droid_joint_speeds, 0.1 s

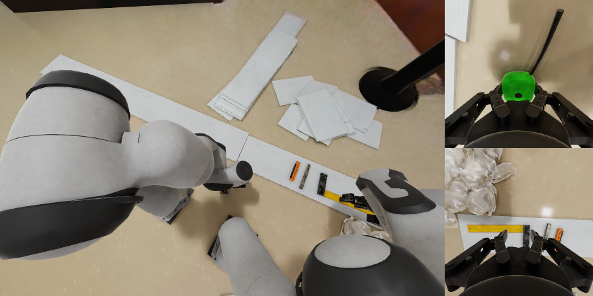R joints -33 3 -5 -135 1 138 85, 395 -516 165, 1 0 -100, -18 98 0, 55. L joints 5 1 -51 -169 6 153 -42, 176 15 26, -16 22 -96, -82 -58 0, 69. Camera 113 -41 830, 28 18 -94, 54 -84 0

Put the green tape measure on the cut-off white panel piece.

[0.00, 0.00, 0.00, 0.00, 0.00, 0.00, 0.00, 0.35, -0.10, -0.54, -0.21, 0.01, -1.07, -0.36, 0.75, 0.66]
